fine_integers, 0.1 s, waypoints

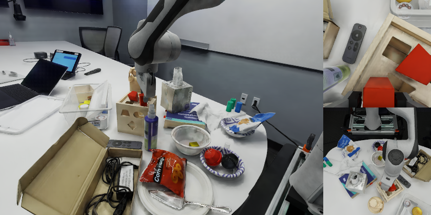R 603 135 170, 2 4 -100, 89 -47 0, 37. Camera 81 568 459, 62 -64 -44, -70 -71 6
60253,13487,17044,-26650,-16095,-589,3692

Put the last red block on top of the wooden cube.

60119,13362,17944,-26570,-16239,-635,3838
